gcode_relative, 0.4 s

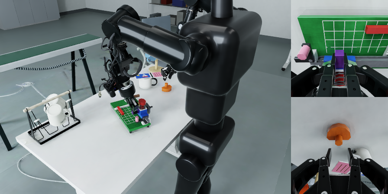R 370 -295 86, 35 -11 -93, 34 94 1, 40. L 322 97 77, -10 -24 -97, 90 -44 1, 16. Camera -257 801 704, 50 -69 -52, -81 -59 0

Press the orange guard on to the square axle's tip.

T1 G91 G1 X1.6 Y-2.3 Z-7.4 A-0.7 B-0.4 C1.0 S39.7
T2 G91 G1 X0.0 Y0.0 Z0.0 A0.0 B0.0 C0.0 S0.0
